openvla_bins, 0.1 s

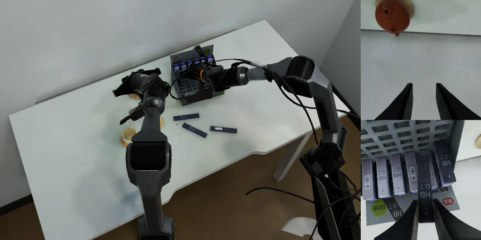R 47 -195 1299, -33 -30 89, -94 18 -29, 17. L -166 -134 1147, -44 -21 87, -83 48 -30, 26. Camera 1123, 0 -54 -84

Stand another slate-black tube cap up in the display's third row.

128 128 130 128 128 128 5 128 128 128 128 128 128 64
